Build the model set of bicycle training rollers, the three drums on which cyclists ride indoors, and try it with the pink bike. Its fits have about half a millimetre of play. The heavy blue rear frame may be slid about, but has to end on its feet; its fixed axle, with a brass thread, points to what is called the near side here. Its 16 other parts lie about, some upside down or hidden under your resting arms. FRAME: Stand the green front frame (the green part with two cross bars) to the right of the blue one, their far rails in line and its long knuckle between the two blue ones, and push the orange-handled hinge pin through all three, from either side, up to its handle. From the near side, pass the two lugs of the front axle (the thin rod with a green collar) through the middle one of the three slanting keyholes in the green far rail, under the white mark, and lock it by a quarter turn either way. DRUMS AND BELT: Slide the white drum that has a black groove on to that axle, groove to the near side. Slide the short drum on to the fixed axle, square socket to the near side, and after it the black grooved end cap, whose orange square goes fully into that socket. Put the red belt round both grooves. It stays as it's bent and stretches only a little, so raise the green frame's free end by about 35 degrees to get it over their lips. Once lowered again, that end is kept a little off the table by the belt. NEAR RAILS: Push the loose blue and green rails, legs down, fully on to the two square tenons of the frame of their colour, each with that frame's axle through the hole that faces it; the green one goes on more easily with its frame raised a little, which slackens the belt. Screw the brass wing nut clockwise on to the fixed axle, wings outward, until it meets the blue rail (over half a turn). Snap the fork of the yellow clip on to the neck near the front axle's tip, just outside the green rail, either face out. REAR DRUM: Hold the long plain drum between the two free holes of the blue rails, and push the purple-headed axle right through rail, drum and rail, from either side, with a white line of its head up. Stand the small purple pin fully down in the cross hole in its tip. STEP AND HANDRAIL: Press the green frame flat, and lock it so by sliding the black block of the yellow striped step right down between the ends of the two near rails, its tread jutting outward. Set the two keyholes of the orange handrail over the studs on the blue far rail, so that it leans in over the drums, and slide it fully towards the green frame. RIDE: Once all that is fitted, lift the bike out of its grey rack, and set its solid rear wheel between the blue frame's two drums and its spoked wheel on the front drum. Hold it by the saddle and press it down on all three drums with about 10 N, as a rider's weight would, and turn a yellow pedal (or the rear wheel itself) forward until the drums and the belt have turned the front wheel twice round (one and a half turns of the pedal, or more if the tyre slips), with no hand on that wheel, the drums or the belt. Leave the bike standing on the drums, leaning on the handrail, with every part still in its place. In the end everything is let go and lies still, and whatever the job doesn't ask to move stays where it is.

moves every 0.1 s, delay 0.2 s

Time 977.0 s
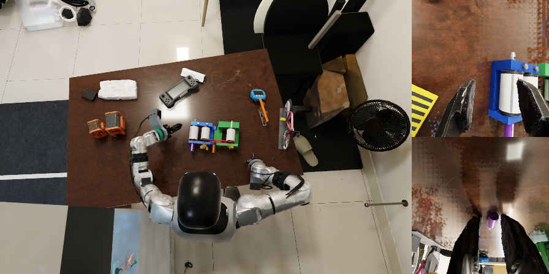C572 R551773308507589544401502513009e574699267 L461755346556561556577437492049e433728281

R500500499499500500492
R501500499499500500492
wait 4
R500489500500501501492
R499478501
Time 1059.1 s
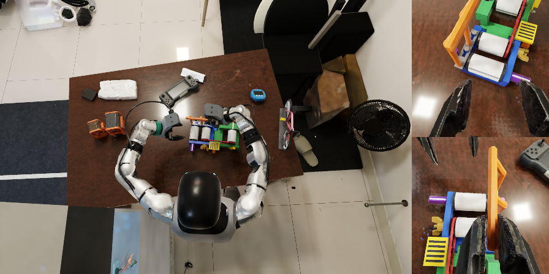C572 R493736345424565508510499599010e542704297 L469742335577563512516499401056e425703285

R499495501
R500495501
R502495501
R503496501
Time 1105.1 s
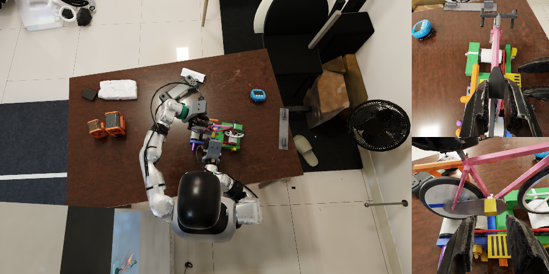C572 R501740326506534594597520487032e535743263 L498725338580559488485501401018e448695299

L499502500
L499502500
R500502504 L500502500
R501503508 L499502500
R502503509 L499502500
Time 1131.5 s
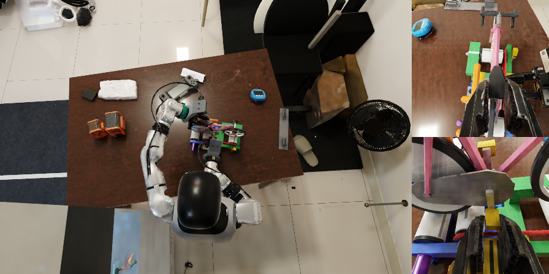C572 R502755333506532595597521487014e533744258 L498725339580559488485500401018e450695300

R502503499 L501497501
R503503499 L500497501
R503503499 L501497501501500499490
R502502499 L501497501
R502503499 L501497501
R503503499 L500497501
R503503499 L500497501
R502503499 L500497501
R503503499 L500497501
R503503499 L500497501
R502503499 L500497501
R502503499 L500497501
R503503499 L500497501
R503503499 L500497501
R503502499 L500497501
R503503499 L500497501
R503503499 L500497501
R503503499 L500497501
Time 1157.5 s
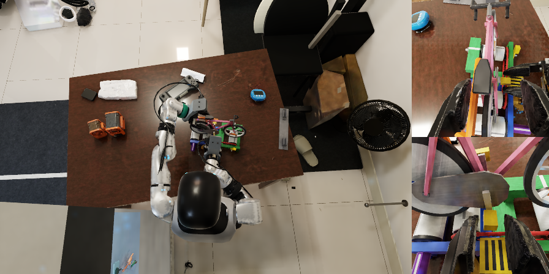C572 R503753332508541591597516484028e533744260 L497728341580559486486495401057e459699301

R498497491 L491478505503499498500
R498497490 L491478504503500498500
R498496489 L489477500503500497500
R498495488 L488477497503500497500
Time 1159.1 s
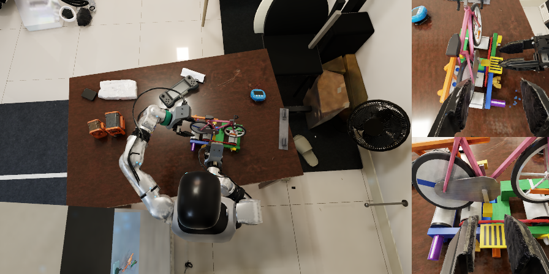C572 R503745324505537593597518487028e535744256 L483721330580559489489496401057e434686291

R500499494501499499500 L501486493504502498500
R500499495 L502488496503502498500
R500501496 L503489499504501498500
R500502498 L504488501504501498500
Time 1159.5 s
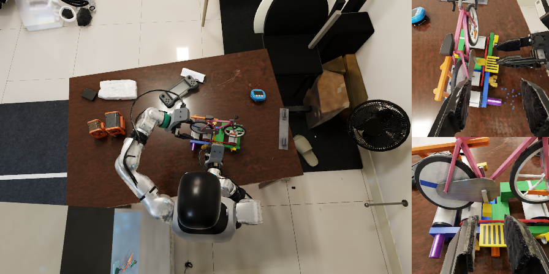C572 R504743322504535594598519489028e536744255 L482720327580559489489497401057e432685289

R500503498 L503488501504501498500
R500503498e497501494 L503488502504501497500
R500503498 L504488502504501497500
R500503498 L504488502504501497500
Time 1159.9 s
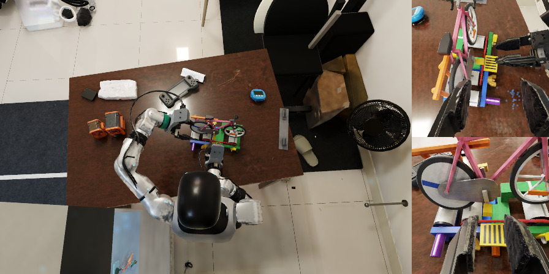C572 R504743322504535594598519489028e536744255 L482720327580559489489497401057e432685289

R501502499 L504488502504501497500
R501502499 L504488502504501497500
L504488502504501498500
L504488502503501498500
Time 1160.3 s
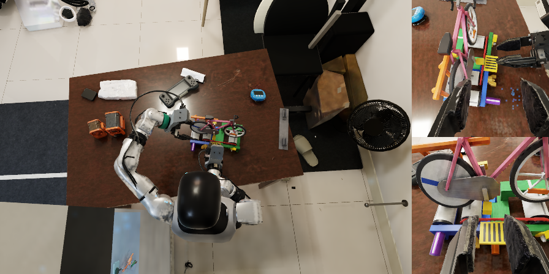C572 R503744322504535594598518489028e535744254 L482720327580559489489497401057e432685288

L504488502503501498500
L504489502504501497500
L503488502504501497500
L504488502504501497500
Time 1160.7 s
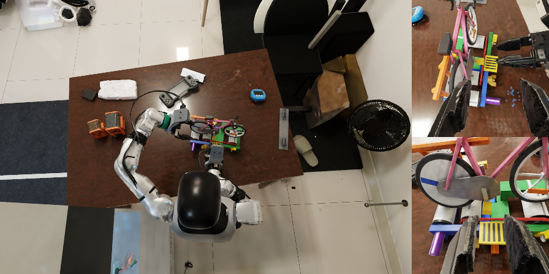C572 R504744322504535593598518489028e535744254 L482720327580559489489497401057e432685289

L504489502504501497500
L504489502504501497500
L504488502503501498500
L504488502503501498500
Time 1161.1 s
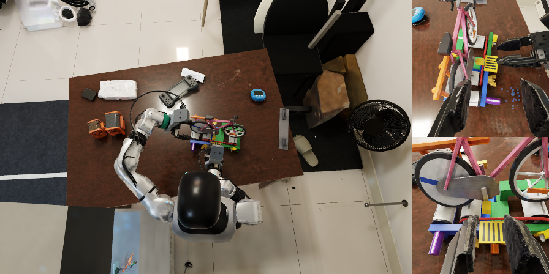C572 R504744322504535593598518489028e535744254 L482720327580559489489497401057e431685288

L503488503503500498500
L503488502504501497500
L504488502504501497500
L504488502504501497500
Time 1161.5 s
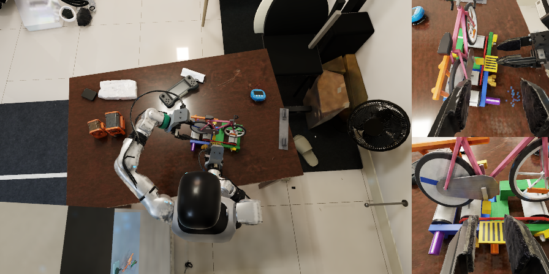C572 R504744321504535593598518489028e535744254 L482720327580559489489497401057e432685289

L504489502504501497500
L504488502504501497500
L504488502504501497500
L504489502503501497500
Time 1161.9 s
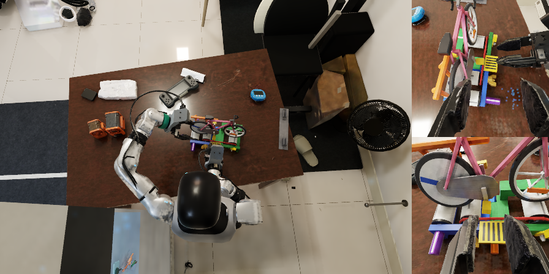C572 R504744321504535593598518489028e535744254 L482720327580559489489497401057e432685288

L504489502503501497500
L504488502504501497500
L504488502504501497500
L504488502504501497500
L504488502504501498500
L504488502504501498500
L504488502503501498500
L504488502503501497500
L504488503504501497500
L504488502504501497500
L504488502504500497500
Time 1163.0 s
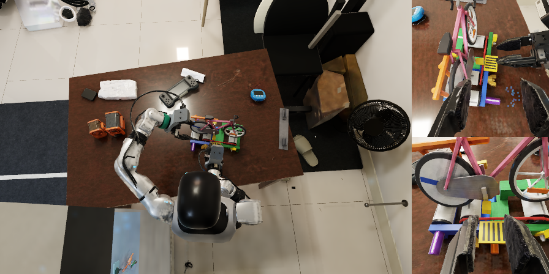C572 R504744321504535593598518489028e535744254 L482720327580559489489497401057e432685288

L504488502504500497500
L504488502503501497500
L504488502503501497500
L503488503504501497500
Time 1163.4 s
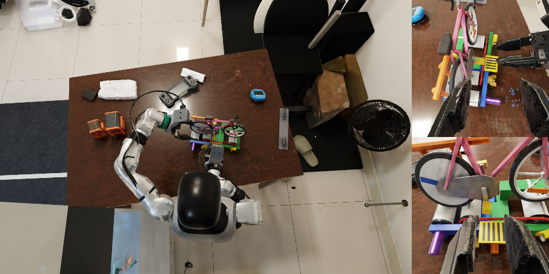C572 R504744321504535593598518489028e535744254 L482720327580559489489497401057e432685288

done
